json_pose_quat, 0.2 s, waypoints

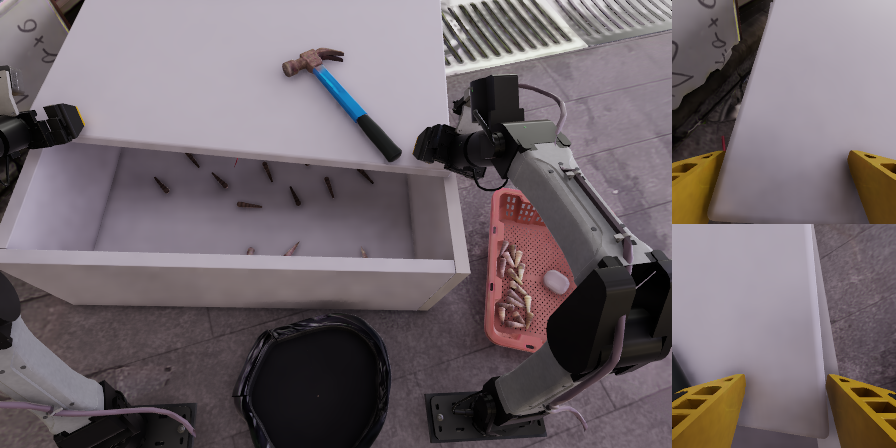R 449 -243 304, 51 16 -85, -17 -94 -28, 62. L 527 483 303, 80 -13 -58, 0 -98 21, 94. Camera 13 12 926, 43 -8 -90, -4 -100 7
{"right": {"position": [0.449, -0.243, 0.304], "rotation": [0.117, -0.953, 0.118, -0.253], "gripper": 0.062}, "left": {"position": [0.527, 0.483, 0.303], "rotation": [0.096, 0.888, 0.046, 0.448], "gripper": 0.094}}

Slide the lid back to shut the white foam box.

{"right": {"position": [0.445, -0.215, 0.306], "rotation": [0.161, -0.952, 0.098, -0.240]}, "left": {"position": [0.518, 0.466, 0.302], "rotation": [0.118, 0.891, 0.033, 0.437]}}
